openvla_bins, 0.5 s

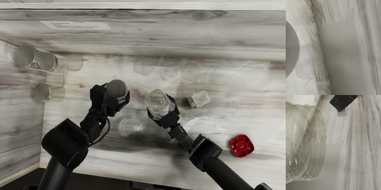R 58 24 758, -56 -81 18, 80 -58 -14, 87. L -100 -26 715, 34 -65 68, 93 33 -14, 85. Camera 842, -14 -2 -99

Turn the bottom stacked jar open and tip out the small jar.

126 129 142 125 125 129 109 128 128 128 128 128 128 104
